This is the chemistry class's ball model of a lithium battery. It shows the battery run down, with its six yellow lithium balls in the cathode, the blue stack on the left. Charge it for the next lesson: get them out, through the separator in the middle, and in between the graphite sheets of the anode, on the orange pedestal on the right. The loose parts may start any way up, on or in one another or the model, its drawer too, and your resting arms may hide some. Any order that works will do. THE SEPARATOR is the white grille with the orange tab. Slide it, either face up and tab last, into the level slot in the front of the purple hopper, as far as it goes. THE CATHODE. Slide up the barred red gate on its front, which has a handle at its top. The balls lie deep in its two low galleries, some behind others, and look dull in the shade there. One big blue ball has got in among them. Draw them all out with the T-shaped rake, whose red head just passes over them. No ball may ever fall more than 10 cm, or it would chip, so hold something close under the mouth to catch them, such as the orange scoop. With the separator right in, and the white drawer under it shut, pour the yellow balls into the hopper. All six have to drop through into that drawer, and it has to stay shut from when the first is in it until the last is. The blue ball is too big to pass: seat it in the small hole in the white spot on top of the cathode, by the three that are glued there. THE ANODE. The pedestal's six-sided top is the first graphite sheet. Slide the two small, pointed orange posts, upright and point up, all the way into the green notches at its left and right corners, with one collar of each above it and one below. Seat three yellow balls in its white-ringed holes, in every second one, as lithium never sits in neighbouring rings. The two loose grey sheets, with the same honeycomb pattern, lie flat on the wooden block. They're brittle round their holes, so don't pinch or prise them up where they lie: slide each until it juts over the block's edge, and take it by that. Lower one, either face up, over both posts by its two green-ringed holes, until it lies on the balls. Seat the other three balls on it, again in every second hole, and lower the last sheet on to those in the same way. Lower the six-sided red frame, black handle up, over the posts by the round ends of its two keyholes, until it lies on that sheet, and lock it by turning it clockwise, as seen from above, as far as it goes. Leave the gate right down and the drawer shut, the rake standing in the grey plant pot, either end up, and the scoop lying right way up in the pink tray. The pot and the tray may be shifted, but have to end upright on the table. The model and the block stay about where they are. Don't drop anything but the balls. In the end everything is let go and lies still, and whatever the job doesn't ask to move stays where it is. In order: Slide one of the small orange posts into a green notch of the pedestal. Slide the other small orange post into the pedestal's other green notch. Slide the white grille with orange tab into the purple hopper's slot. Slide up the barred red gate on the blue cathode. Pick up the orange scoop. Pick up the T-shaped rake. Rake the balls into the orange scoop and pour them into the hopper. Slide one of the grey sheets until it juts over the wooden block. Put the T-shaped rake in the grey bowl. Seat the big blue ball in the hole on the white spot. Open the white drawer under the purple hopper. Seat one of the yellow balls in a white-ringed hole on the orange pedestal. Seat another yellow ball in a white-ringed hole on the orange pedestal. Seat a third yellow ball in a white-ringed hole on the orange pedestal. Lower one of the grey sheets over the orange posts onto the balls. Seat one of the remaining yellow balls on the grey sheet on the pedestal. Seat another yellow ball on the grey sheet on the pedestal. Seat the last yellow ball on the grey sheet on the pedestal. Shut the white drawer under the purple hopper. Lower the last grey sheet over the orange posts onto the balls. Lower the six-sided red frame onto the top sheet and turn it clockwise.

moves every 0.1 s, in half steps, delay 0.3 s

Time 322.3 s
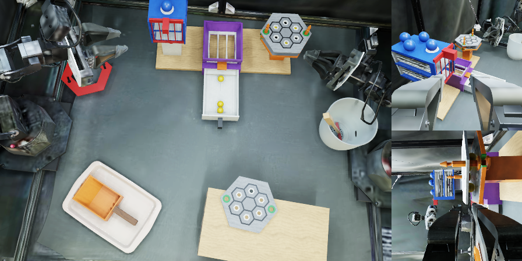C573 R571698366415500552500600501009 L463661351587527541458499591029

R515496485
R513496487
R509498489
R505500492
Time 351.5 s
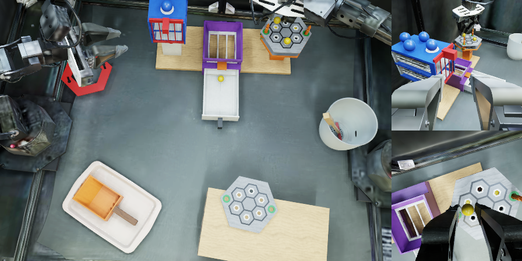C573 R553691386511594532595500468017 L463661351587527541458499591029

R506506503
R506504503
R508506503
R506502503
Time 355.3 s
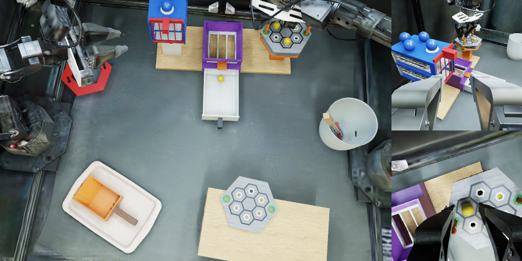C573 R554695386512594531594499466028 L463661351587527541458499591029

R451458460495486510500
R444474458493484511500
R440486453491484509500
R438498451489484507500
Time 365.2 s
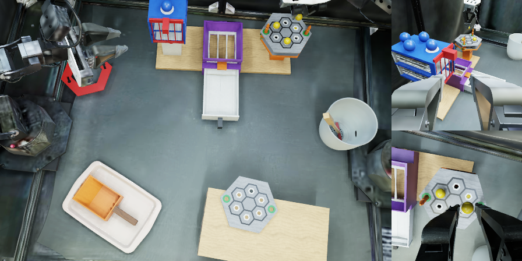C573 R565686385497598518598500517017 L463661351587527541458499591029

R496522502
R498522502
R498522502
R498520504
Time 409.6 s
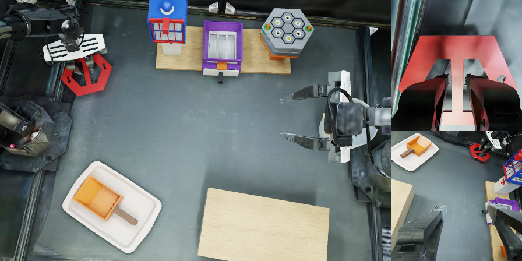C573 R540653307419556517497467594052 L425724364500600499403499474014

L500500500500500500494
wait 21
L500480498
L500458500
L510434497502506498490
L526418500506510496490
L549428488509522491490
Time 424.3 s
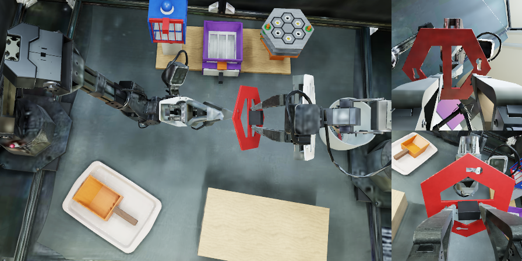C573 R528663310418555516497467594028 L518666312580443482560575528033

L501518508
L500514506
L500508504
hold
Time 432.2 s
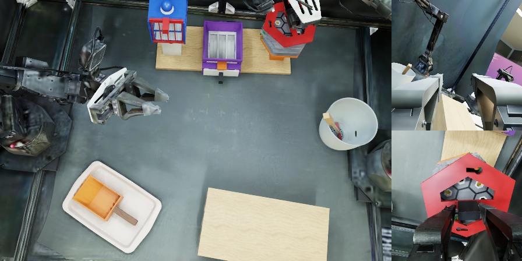C573 R560686381501600500477501597028 L486656314594474478533552579033

R500512500
R500512500
R498514500
R500512500
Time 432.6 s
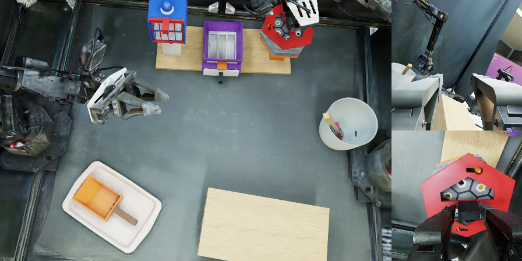C573 R559689381501600500477501597028 L486656314594474478533552579033

R500508500
hold
hold
hold
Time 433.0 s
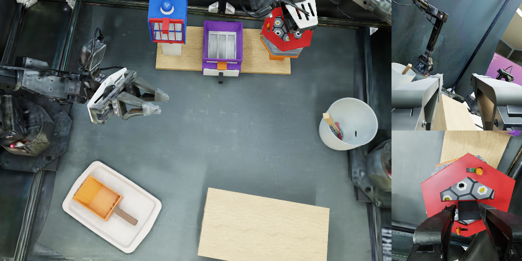C573 R559691381501600500477501597028 L486656314594474478533552579033

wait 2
R500502500500506500490
R502500500502512500490
R500500500502518500490
R500500500500518500490
R500502498500516500490
R500502498500518500490
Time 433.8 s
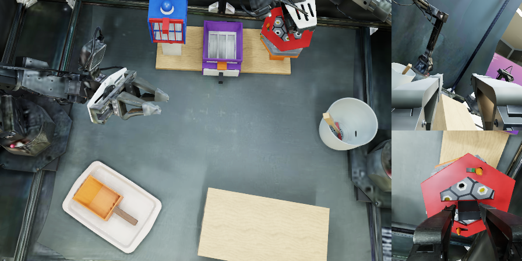C573 R559691381501600500481500598028 L486656314594474478533552579033

R500502500500518500490
R500500500500518500490
R498502500500518500490
R498502498498518500490
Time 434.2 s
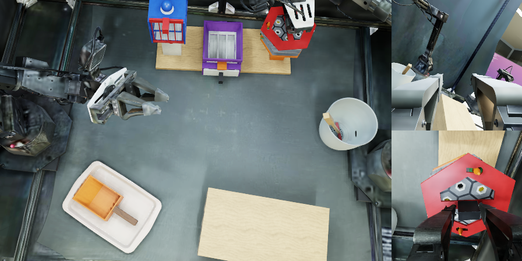C573 R560691381501600501491500600028 L486656314594474478533552579033

R498500502500518500490
R498502500498518500490
R498502500498512500490
R496504500498506500490
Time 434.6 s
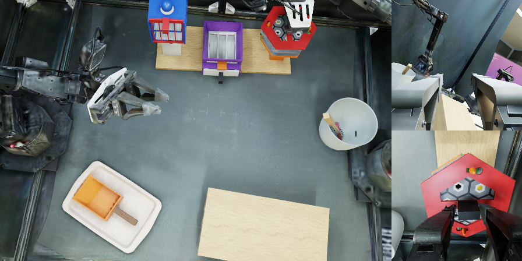C573 R560691381502600501502499600028 L486656314594474478533552579033

hold
hold
hold
hold
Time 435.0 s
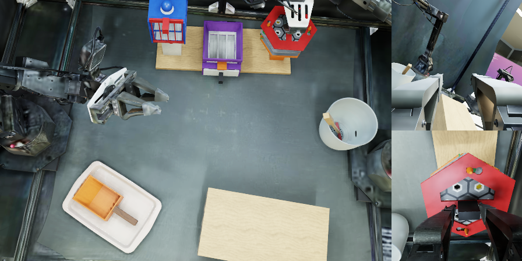C573 R560691381502600500508500600028 L486656314594474478533552579033

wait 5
R498502502500502502514
R498502502500502500513
R500502502500502500509
hold
hold
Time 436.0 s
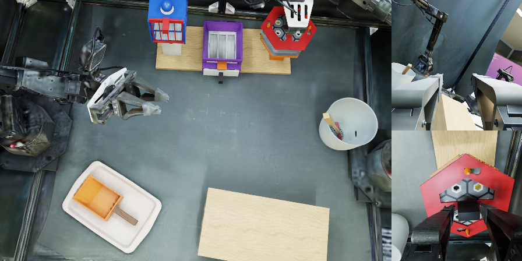C573 R559691381502600500508500600039 L486656314594474478533552579033

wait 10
R498478500
R500458502
R504436498
R507422493
R525418482
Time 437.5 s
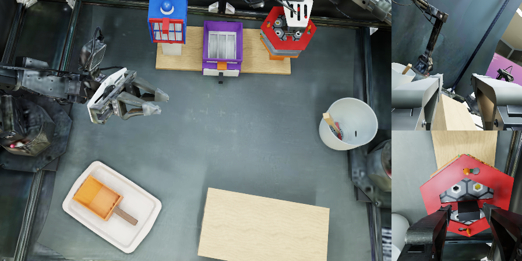C573 R559689381502600500509500600039 L486656314594474478533552579033

R540420471
R542430470
R544446470
R529474482
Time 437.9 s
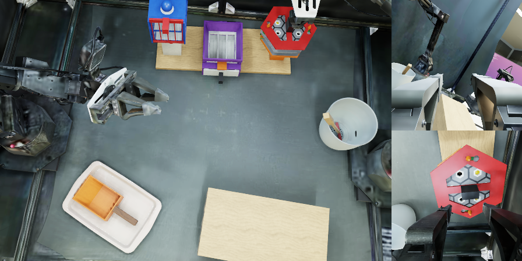C573 R561679378502600499509500600039 L486656314594474478533552579033

R517490491
R510500495
R508502499
R506502498
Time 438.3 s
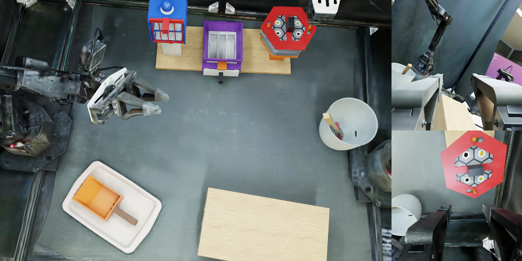C573 R567670374501600501509499600039 L486656314594474478533552579033

R506502500
R506500498
R504500500
hold
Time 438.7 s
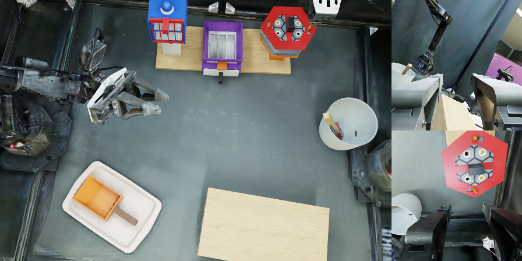C573 R567670374501600500509499600039 L486656314594474478533552579033

hold
hold
hold
hold
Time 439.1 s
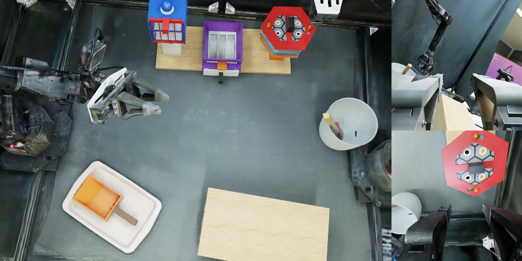C573 R568670374501600500509499600039 L486656314594474478533552579033

hold
hold
hold
hold
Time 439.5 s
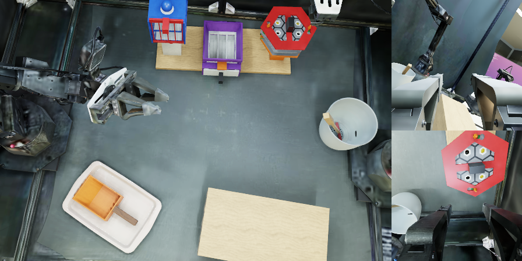C573 R568670374501600500509499600039 L486656314594474478533552579033

hold
hold
hold
hold
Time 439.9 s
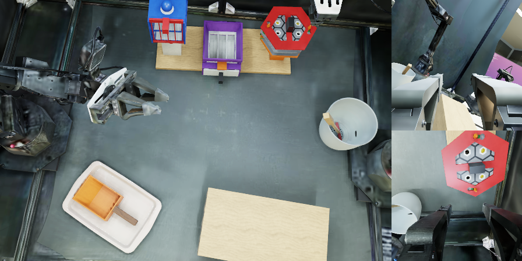C573 R568670374502600500509500600039 L486656314594474478533552579033

done
